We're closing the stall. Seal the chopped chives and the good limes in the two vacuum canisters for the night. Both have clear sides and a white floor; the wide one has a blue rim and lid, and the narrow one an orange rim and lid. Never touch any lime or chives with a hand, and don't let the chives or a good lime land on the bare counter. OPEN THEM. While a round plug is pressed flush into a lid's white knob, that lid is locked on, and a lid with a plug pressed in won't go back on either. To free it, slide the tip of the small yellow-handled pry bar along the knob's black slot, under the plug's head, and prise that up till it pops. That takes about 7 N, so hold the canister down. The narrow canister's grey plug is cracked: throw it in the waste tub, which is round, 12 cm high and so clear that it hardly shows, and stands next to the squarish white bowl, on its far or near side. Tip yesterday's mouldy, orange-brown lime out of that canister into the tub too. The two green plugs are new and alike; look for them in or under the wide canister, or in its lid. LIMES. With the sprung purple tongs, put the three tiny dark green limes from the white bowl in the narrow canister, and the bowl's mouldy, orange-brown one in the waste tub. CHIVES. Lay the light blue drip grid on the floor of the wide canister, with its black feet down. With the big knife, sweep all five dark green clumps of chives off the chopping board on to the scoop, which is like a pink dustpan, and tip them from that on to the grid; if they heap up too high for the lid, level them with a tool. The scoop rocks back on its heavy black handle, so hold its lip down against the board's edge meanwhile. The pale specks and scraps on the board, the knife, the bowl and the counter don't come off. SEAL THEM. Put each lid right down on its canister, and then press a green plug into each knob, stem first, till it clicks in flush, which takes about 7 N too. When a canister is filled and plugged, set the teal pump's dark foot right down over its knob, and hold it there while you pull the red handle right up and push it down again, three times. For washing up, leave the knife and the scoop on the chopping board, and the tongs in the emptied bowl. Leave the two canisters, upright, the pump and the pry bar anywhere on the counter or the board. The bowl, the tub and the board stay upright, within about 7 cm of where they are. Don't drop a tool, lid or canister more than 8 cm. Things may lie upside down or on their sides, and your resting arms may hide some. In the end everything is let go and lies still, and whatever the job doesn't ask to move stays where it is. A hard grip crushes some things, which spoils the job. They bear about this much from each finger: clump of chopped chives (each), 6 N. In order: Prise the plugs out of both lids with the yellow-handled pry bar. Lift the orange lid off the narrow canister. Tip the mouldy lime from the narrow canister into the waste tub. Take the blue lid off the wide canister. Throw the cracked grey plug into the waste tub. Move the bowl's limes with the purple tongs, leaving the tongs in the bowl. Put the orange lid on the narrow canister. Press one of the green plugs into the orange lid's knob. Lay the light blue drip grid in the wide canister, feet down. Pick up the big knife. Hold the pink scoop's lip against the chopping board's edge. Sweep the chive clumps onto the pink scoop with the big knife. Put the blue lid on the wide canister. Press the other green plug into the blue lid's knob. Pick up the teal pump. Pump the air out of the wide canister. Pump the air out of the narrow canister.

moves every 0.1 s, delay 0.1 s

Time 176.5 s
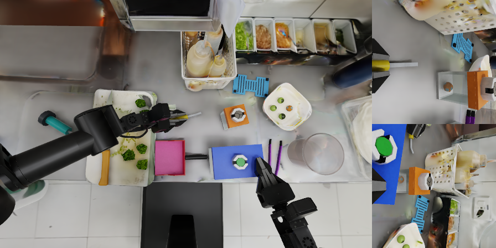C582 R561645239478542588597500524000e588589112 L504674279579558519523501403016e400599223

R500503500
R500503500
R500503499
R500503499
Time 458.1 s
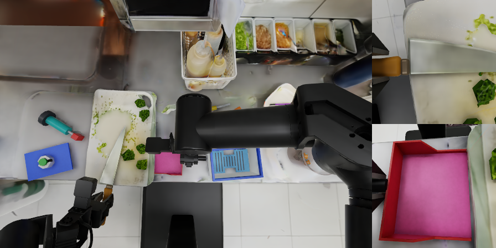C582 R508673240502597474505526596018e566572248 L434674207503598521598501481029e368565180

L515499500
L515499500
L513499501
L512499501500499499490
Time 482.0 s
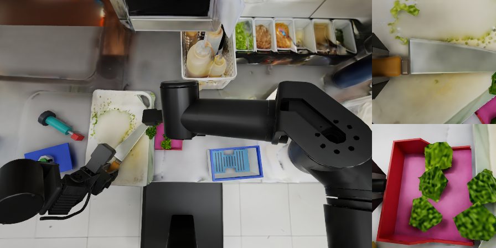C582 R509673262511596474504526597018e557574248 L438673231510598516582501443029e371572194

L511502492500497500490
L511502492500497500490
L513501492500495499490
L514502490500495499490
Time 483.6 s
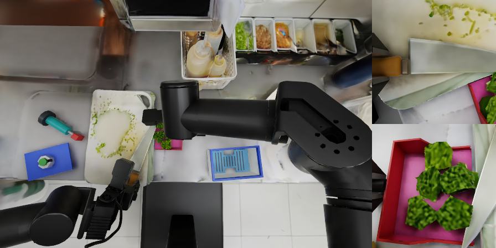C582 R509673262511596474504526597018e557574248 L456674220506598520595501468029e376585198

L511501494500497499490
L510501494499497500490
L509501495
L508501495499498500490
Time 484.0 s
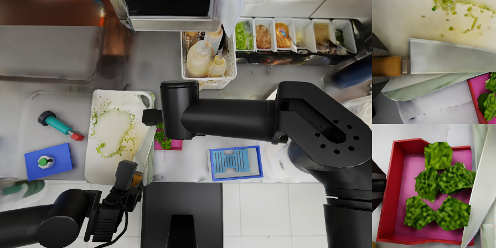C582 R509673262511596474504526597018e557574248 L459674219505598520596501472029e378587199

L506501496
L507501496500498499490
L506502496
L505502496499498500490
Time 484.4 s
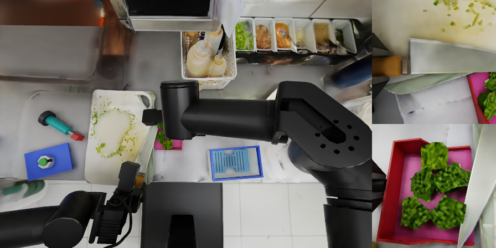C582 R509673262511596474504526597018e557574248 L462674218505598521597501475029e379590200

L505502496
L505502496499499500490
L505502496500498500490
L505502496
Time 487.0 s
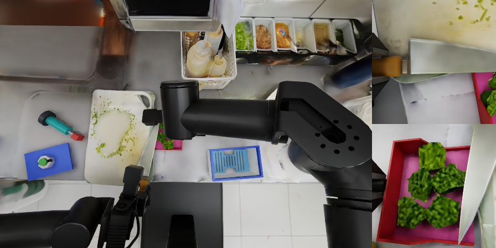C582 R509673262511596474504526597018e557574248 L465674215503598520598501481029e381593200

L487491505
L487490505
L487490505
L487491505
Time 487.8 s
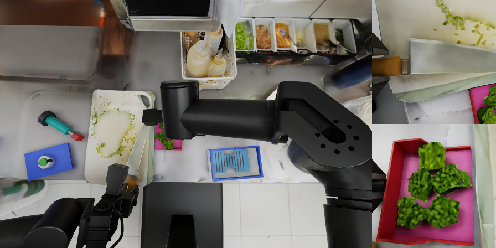C582 R509673262511596474504526597018e557574248 L456669216503598519598500481029e375583195

R501495501 L487498512
R501495501500501501490 L487498513501498500490
R501494502 L487498513
R501494503 L486498512501498501490
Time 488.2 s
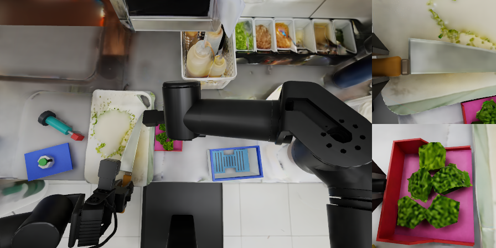C582 R509672261509596474503526596018e559574248 L451668220503598519599500484029e373579193

R501495503 L490498510
R502494504500500501490 L491499510
R502494503 L490499511501498500490
R502494504 L487499513501497500490
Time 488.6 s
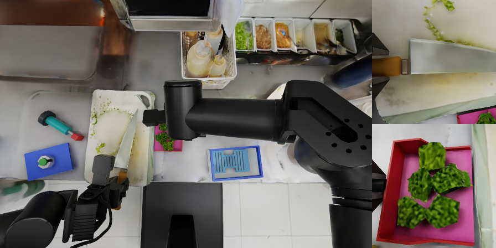C582 R509671261508596473503527596018e560574248 L447668223503598519599500485029e372576191

R501494503501501501490 L487499513
R502493504 L487499513502498501490
R503494503 L487499514
R502494503500500501490 L489499513501498500490
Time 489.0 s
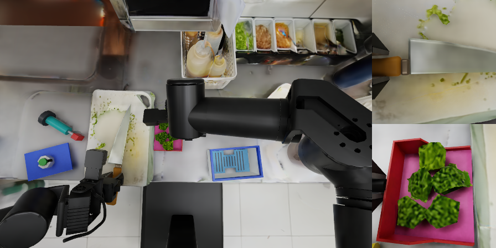C582 R509670261507596474503526596018e561573248 L443669226502598520599500488029e371573190

R502493503 L488499513
R503492504501499500490 L487499513501498500490
R502491504 L486499513
R502492504501499500490 L487499513501498501490
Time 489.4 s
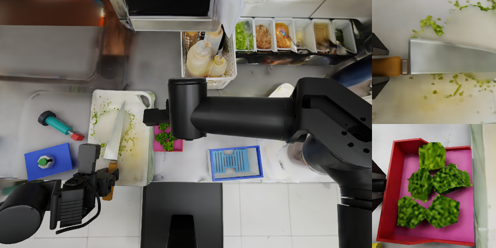C582 R509668261506596474501526596018e563572248 L438669230502598520599500490029e370571189

R503492504501498501490 L487499513
R503492503 L488499513501498500490
R504492504500499500490 L487498513
R503494504 L492498510
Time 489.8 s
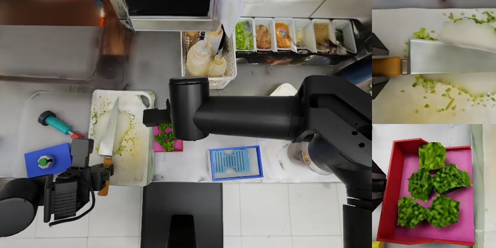C582 R509666261505596474498526596018e564570248 L434669234502598520600500492029e370570188

R503492505501497500490 L491500510501498501490
R503489503501494500490 L490501510
R503487504502493499490 L488502512501498500490
R503487505502493499490 L488502513
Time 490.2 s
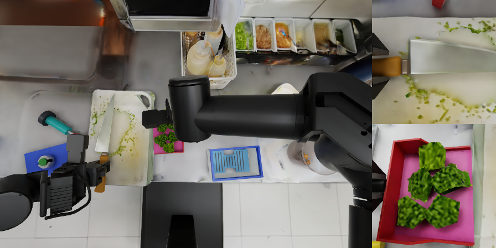C582 R509663261506596474492527596018e564567249 L430670237501598520600500494029e370569188

R502487504501493499490 L488502513501498501490
R502489504501495499490 L490500511
R502487504501493499490 L496504507
R503484504501491499490e504489500 L499507504
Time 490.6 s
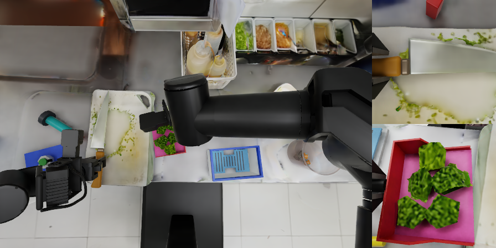C582 R509659261509596475483526595018e564562249 L426671240500598520600501496029e370569188

R503483505502490499490e505489500 L500510502
R502483503501491500490 L500507500500500500521
R502483504501490500490 L500502500500500500521
R504482506502490499490 L500500501500500500517
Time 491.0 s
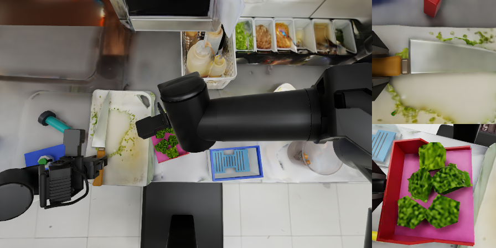C582 R509653261513596477469526591018e565558249 L426674241500598521600501496038e370570189

R504488505502494499490 L500500501500500500505
R504488505501494499490e506494499
R505486505501491499490e507493499
R503485504501490500490
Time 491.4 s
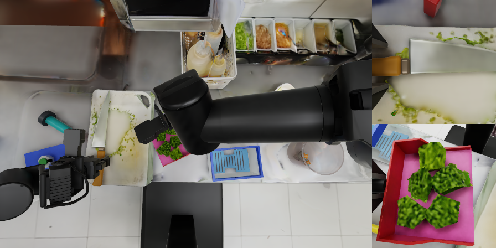C582 R510649261516596479458526587018e566553249 L426674241500598520600501496049e370570189

R505484505501489500490
R508484507502488499490
R507487507502491499490
R508488507501491499490e510494498
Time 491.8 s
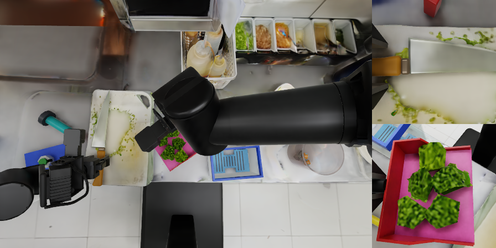C582 R511644262519597483444525579018e568548248 L426674241500598520600501496049e370570189

R511487508501488499490e513494497
R507491506501492500490
R509492507502492499490
R512492508502489499490
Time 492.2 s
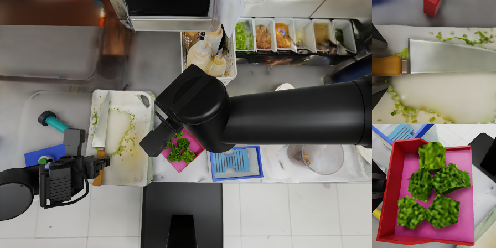C582 R514640263522597486432525569018e571546247 L426674241500598520600501496049e370570189

R510493507501493499490
R511494508501494499490
R514495510502490500490e515499497
R513495509502493499490e514501497
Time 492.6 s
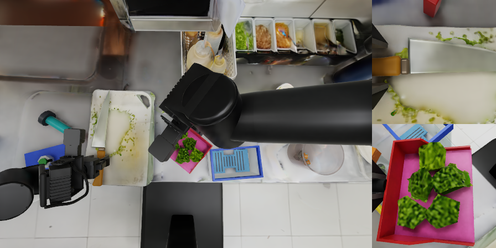C582 R517639265524597490423525559018e574544246 L426674241500598520600501496049e370570189

R512497506500494499490
R512498507501491500490
R516498511502491499490
R512497509501494499490
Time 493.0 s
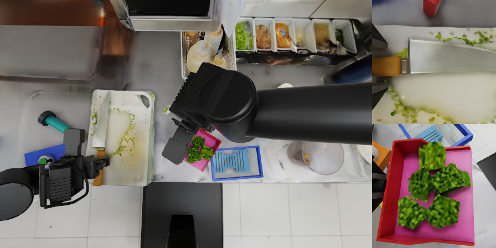C582 R522639267525597494416525548018e579544245 L426674241500598520600501496049e370570189

R512497509501494499490
R515497510502492499490
R516497511502492499490
R511497508501495500490
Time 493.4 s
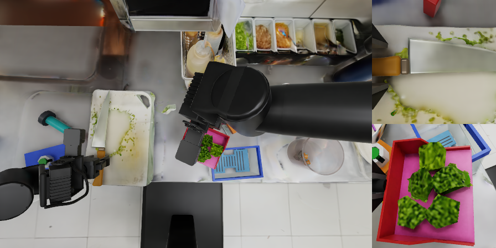C582 R527639269526596497411525538018e582543244 L426674241500598520600501496049e370570189

R511497509502494500490
R514497510502492499490
R516497510501492499490
R515497511502492499490
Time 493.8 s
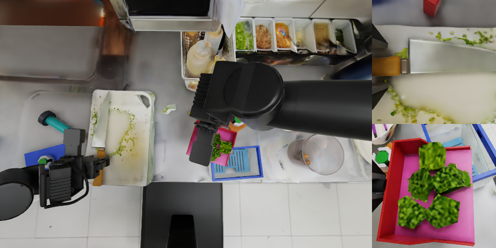C582 R531639270526597500407525527018e585542243 L426674241500598520600501496049e370570189

R514497511502493499490
R512497509502494500490
R510496509502496500490
R509496508501496499490
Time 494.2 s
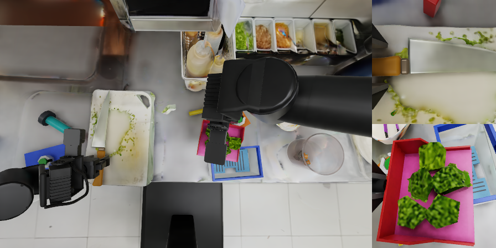C582 R535639273526597503405525516018e587541241 L426674241500598520600501496049e370570189

R509497508502495499490
R509497508502496499490e508502497
R509497507501496499490e507503497
R507498506501497500490
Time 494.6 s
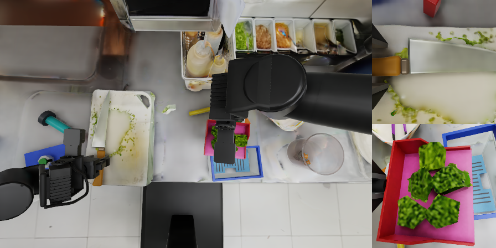C582 R538638274526596506404526509018e589541241 L426674241500598520600501496049e370570189

R506498506502497500490
R505498506
R505497506501499499490
R506497506501498499490
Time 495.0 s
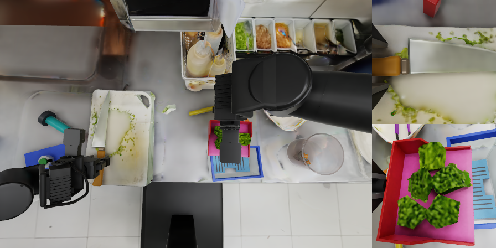C582 R540639275526596507403525505018e590542240 L426674241500598520600501496049e370570189

R507497507502497500490
R507497507502497500490
R507497507502498499490
R506497507502498499490
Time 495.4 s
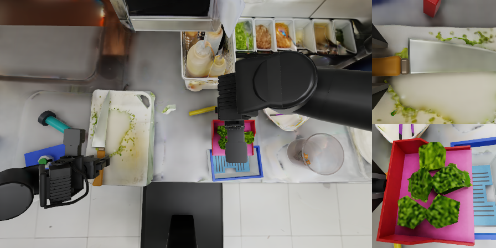C582 R541639275525596508403525500018e591541240 L426674241500598520600501496049e370570189

R506497507502498500490
R507497507502498500490
R507497507502497499490
R506497506
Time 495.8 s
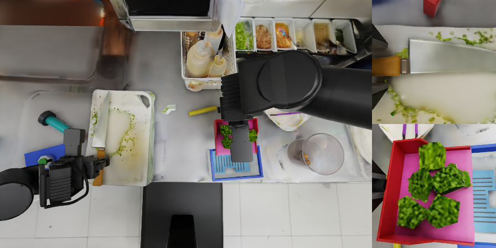C582 R543639276525596510403525496018e592541239 L426674241500598520600501496049e370570189

R504497505
R503497505
R502497505
R502497505
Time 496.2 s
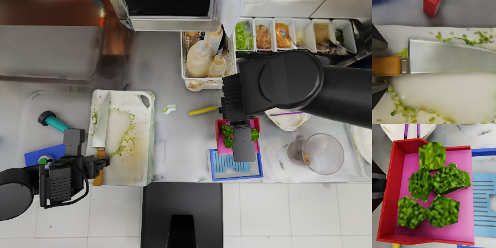C582 R544639276525596510403525495018e592541239 L426674241500598520600501496049e370570189

R502497503
R501498502
hold
hold
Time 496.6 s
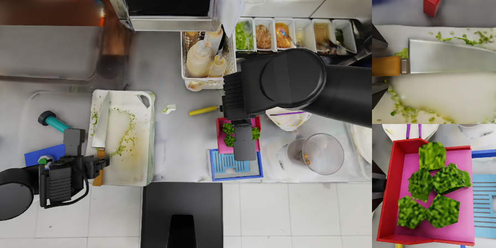C582 R544638277525596511404526495018e592540239 L426674241500598520600501496049e370570189

hold
R497498498504499500490 L500494498
R495496497509499500490 L500488497
R496496495507499500490 L499490498
R498494494509499501490 L499490499
R500491495514500501490 L500487497
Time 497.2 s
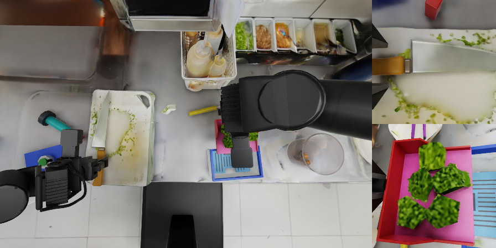C582 R543636277525594522404527497018e595540237 L426671240500598520600501496049e369568187

R501494493509500501490 L500489499
R500496494506500501490 L497490499501501499500
R501495497507500501490 L494488498501503499500
R501495495506500501490 L492487498502504500500
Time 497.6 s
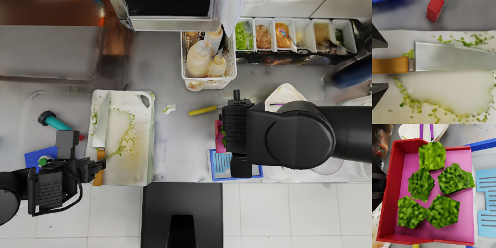C582 R543634276524590536403526501018e599539235 L426666239502598520600499495049e369565185

R501496496505500500490 L490490500503506499500
R500497497504500500490 L487493500503508498500
R501498497504500500490e506505498 L484493500503508498500
R501498497504500500490e506506497 L484493500503507499500
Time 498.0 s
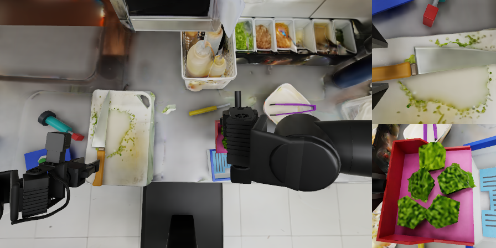C582 R543632275524587543403525503018e601539233 L422663239507597523599497484049e368561180

R499500496 L488495500502504500500
R499499497502500501490 L490496500502505499500
R500498497503500501490 L488495500503508498500
R501499495503500500490 L484494500503508498500
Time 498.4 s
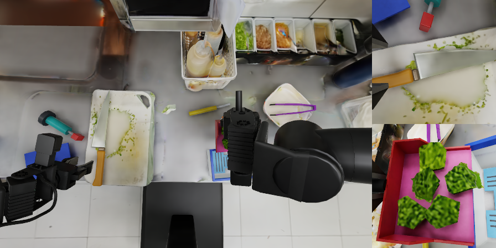C582 R543630274524585547403525505018e602541232 L418661239512596526596495474049e368557175

R501499497503500500490 L486495500502506499500
R500500496502500501490 L486495500502506499506
R501500496502500500490 L486495500503508498506
R501499496503500500490 L483495499503508499500
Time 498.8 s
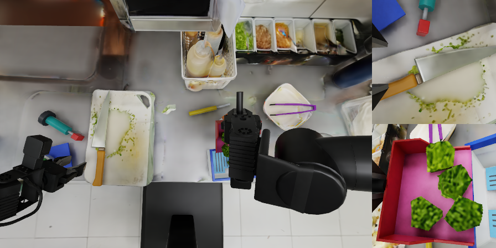C582 R543629273524583551403524506018e603541232 L413659239518594528592493463052e368553170

R501499496 L485496498502507499500
R501499495503500500490 L485497498502507498500
R501498496505500500490 L484497498503508498500
R500499494504500501490 L483498496502508498500
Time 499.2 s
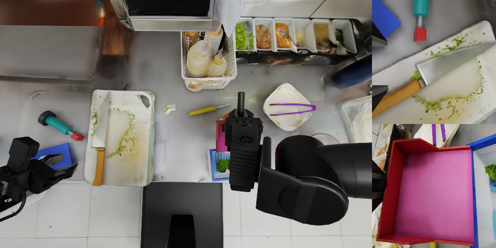C582 R543628272524579556403524507018e604542231 L408656240525592529587492451054e369549166

R501500495 L489500496501505499500
R501499494503500500490 L488500497501505499500
R501497493506500500490 L488499497502507498500
R501499491505500501490 L486500497502505499500
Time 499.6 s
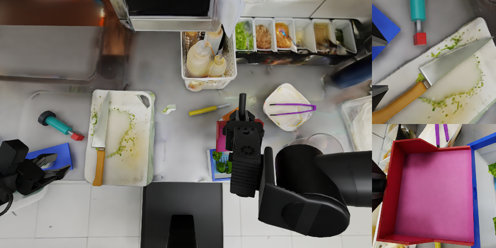C582 R543626271523575562403522509018e605543231 L403655240531590529581491441054e370547163

R501497490506500501490 L487502495501506499500
R501495488509500501490 L485503496502508498500
R501498489506499501490 L487503496501506499500
R501503492 L487504496501505499505
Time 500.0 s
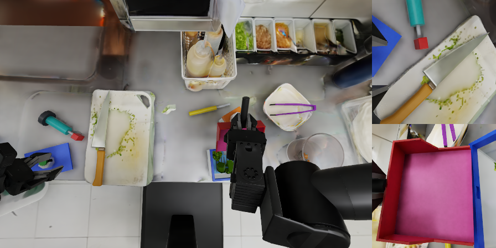C582 R543623268522568570403520511018e605545231 L398655239536589529574492433054e370546162

R501502497e495495503 L488503497502508498505
R500502499e493493504 L485505496501508498500
L485506497502508498500
L485506497502508498500
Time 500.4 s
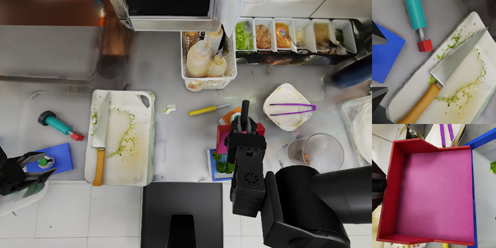C582 R544624267522567571403520511018e605544231 L393656239542587527565492425058e370547163

L486506496502508498500
L488506497502507498500
Re493494503 L488507496501507498500
Re492492504 L487506497501508498500
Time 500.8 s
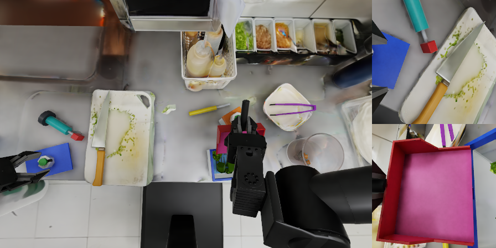C582 R544624267522568570403520511018e604543232 L388657239548584525556493417058e369550165

L487506498502508498500
L488506498502507499500
L491505498501505499500
L492504499501504499505
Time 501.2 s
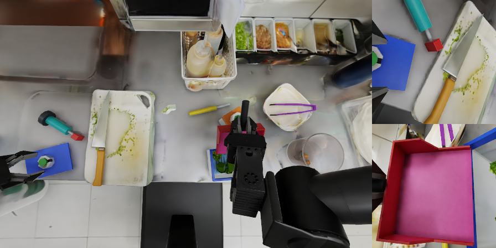C582 R544624267522568570403520511018e603542232 L383659238553582522546494412058e368554168

Re493493503 L492504499501505499505
Re492492503 L492504498501505499500
L493504498501505499500
L493504498501504499500
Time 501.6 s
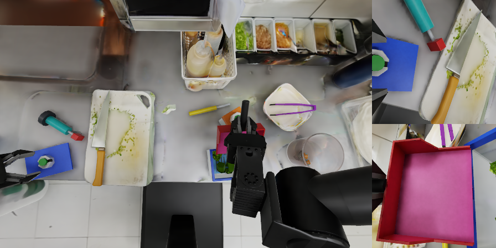C582 R543624267522568570403520511018e602540233 L380660238556580520540495409063e368556171

L494503499501504499500
L496503498501503499500
Re493493503 L496503499501502499500
Re492493503 L496503498500503499500
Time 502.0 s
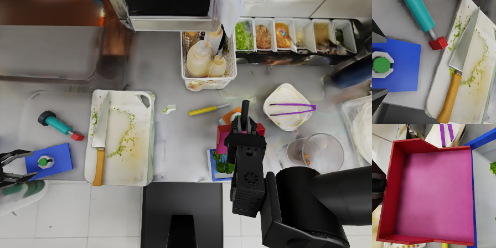C582 R544624267522568570403520511018e601540233 L378661238558579519535497407063e368559174

L496503498500503500500
L496502498500503500500
L496502497500503499500
L496503498501503499500
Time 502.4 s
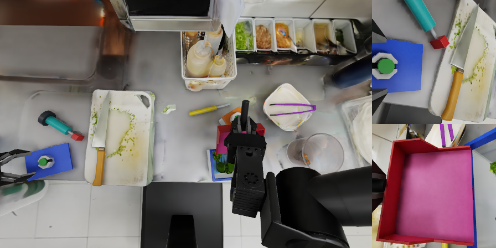C582 R544624267522568570403520511018e600538233 L376661239559579517531497405063e368561176

L496504497
Re493494503 L496504497500503499500
Re492493503 L496503497500503499500
L496504497500503499500
